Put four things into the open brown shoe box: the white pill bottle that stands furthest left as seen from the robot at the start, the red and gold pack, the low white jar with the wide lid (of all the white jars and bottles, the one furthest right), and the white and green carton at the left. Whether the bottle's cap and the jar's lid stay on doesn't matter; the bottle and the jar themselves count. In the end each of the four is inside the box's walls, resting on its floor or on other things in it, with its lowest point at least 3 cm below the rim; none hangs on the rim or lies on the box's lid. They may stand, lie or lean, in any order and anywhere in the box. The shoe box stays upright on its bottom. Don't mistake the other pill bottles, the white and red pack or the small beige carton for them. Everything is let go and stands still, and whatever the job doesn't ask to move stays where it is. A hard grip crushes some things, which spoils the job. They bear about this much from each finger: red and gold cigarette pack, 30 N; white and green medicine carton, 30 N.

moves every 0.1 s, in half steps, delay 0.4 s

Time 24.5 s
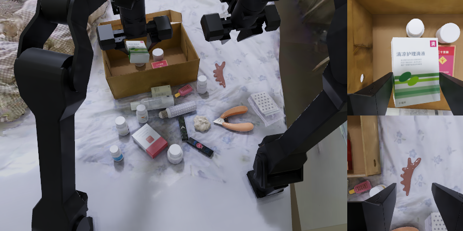C557 R539603372494594532597499523042 L475614373493597522596501528051

L502532501
L500522500
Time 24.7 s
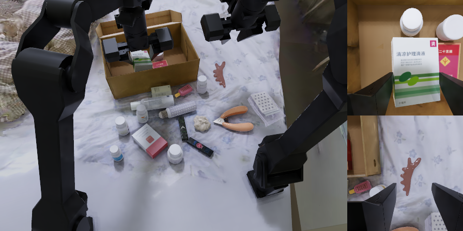C557 R539603372494594532597499523042 L476623373497598522596497527051

L500510500501500498514
L500506500501500498509
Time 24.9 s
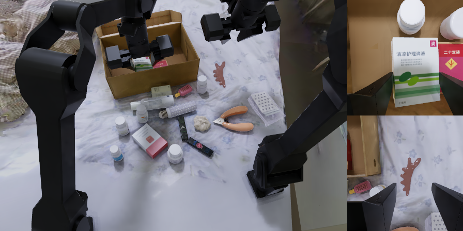C557 R539603372494594532597499523042 L476629374498598522596496527051

hold
hold
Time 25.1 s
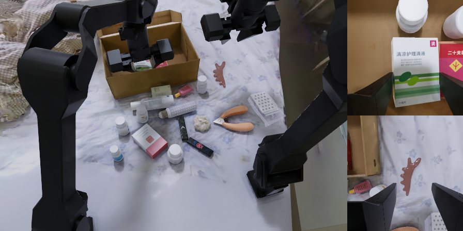C557 R539603372494594532597499523042 L476632374498598522596496527051

hold
hold
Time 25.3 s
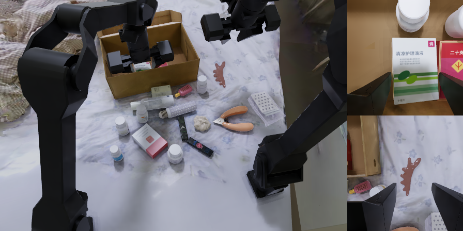C557 R539603372494594532597499523042 L476633373498598522596496527061

hold
hold
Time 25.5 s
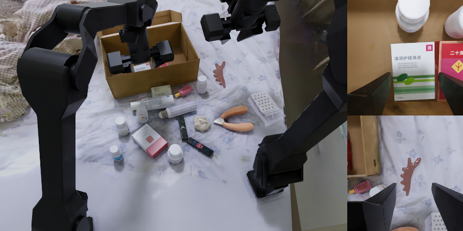C557 R539603372494594532597499523042 L476633374498597522596496527058

L500476500
L498454499
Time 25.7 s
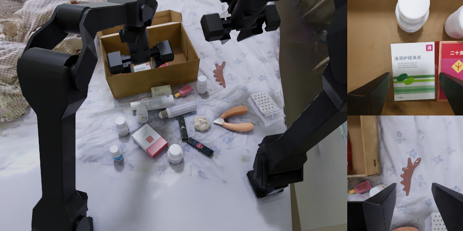C557 R539603372494594532597499523042 L476633374498597522596496527059

L493412489500500503500
L491384482502500504500
L487386469505498507500
L480404458508498509500
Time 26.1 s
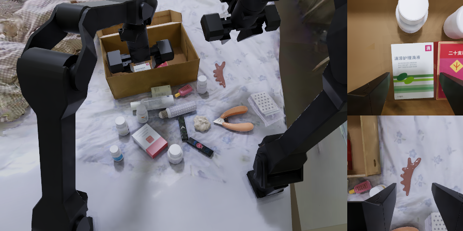C557 R539603372494594532597499523042 L476630374498597522596496527059

L480436455510498510500
L482458456508498509500
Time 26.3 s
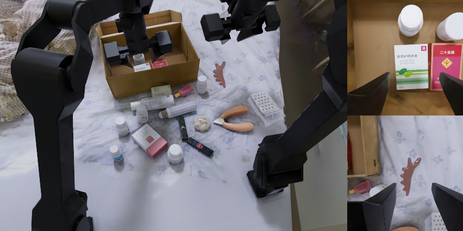C557 R539603372494594532597499523042 L476621373498597522596496527059

L489484475503498505500
L498494493
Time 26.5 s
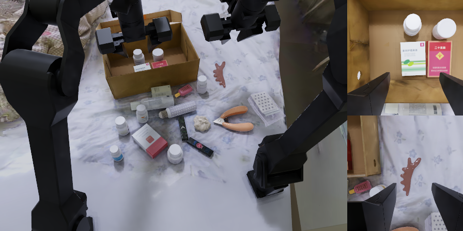C557 R539603372494594532597499523042 L474610370495597524596498527059

hold
hold
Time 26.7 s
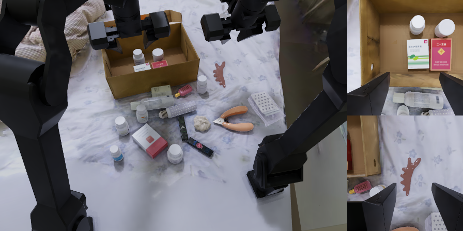C557 R539603372494594532597499523042 L473603365492596528596501527059

hold
hold
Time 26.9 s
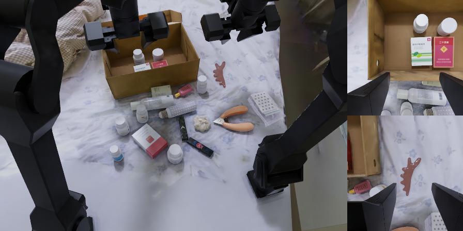C557 R539603372494594532597499523042 L472602363490595529596502528059

hold
hold
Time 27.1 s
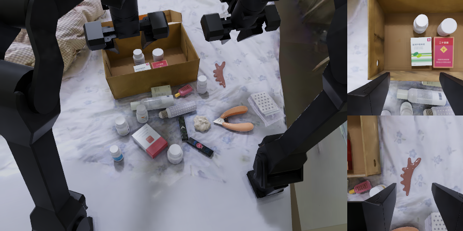C557 R539603372494594532597499523042 L472602363490595529596502528059

hold
hold
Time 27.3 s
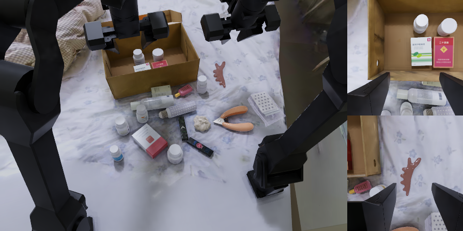C557 R539603372494594532597499523042 L472602363490595529596502528059

hold
hold
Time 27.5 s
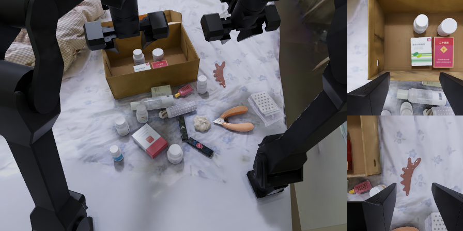C557 R539603372494594532597499523042 L472602364490595529596502528059

hold
hold
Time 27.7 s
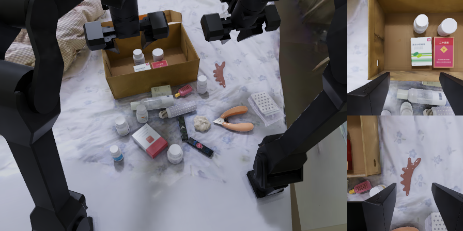C557 R539603372494594532597499523042 L472602363490595529596502528059

hold
hold
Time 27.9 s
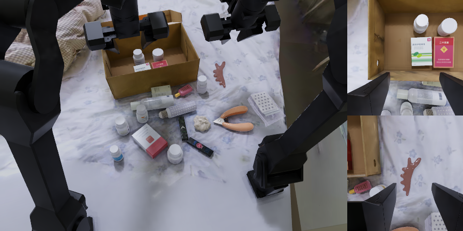C557 R539603372494594532597499523042 L472602363490595529596502528059

hold
hold
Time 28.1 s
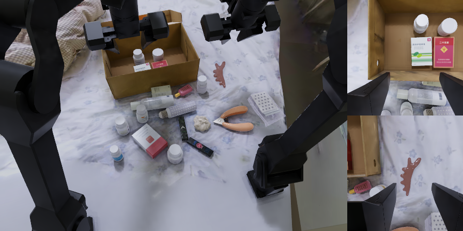C557 R539603372494594532597499523042 L472602363490595529596502528059

done
